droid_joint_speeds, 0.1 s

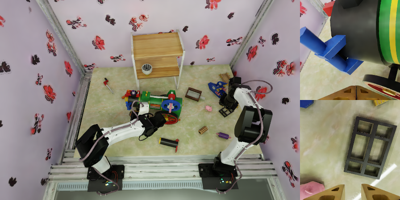R joints -14 104 76 -51 5 30, 357 -413 74, 16 -14 -98, -71 -71 -1, 14. L joints -58 93 60 -48 -65 -47, 290 146 152, 78 46 -42, 23 -84 -49, 0. Camera -129 44 961, 53 1 -85, -1 -100 -2

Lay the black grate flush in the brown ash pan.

[-0.03, 0.07, 0.10, -0.06, 0.04, 0.39, 0.86, 0.00, 0.00, 0.00, 0.00, 0.00, 0.00, 1.00]
